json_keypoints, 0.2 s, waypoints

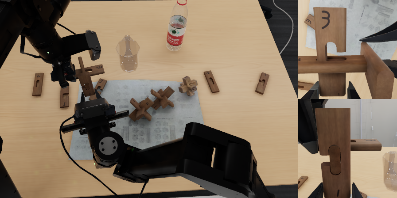R 302 131 155, 96 27 5, 28 -96 -6, 28. L 342 173 202, 2 -15 -99, -96 -26 2, 28. Camera -1 4 704, 46 -5 -88, -5 -100 3
{"right": {"points": [186.4, 98.5, 149.4, 295.2, 154.1, 156.8, 308.3, 108.2, 154.0]}, "left": {"points": [339.3, 190.3, 320.9, 319.0, 166.3, 202.7, 365.4, 178.9, 201.9]}}

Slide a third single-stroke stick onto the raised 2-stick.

{"right": {"points": [192.4, 99.5, 149.7, 304.7, 142.2, 157.2, 310.3, 123.1, 156.0]}, "left": {"points": [339.2, 189.9, 321.4, 332.2, 169.5, 202.9, 351.8, 174.6, 202.6]}}
